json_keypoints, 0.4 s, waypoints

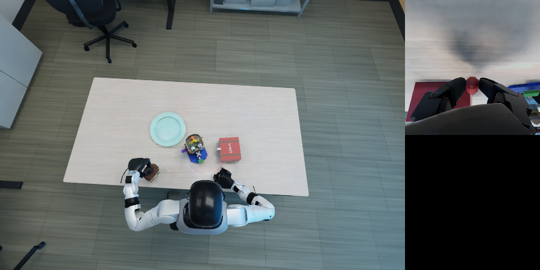R 206 -102 35, 69 9 -72, -12 99 0, 16, tips -9 71 128, -8 93 127, -47 41 57. L 178 320 117, -16 -23 -96, 98 -12 -13, 28, tips 3 66 123, 3 102 129, 45 46 56. Camera 65 16 1132, 32 1 -95, 8 -100 1
{"right": {"points": [123.3, -112.6, 120.8, 208.4, -120.2, 34.6, 204.0, -84.3, 34.7], "thumb": [-8.5, 71.4, 128.3], "index": [-8.4, 92.7, 127.2], "middle": [-47.3, 40.7, 57.2]}, "left": {"points": [196.6, 347.3, 232.3, 201.3, 316.8, 113.9, 154.0, 322.4, 120.3], "thumb": [3.2, 66.1, 122.6], "index": [2.9, 102.0, 128.9], "middle": [45.0, 46.1, 56.3]}}

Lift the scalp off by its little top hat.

{"right": {"points": [117.0, -114.5, 106.7, 199.4, -114.9, 18.8, 197.0, -95.0, 18.8], "thumb": [-8.5, 71.5, 128.2], "index": [-8.6, 93.2, 127.4]}, "left": {"points": [190.8, 355.5, 201.6, 179.4, 324.3, 85.9, 159.7, 326.4, 89.0], "thumb": [3.1, 66.2, 122.5]}}
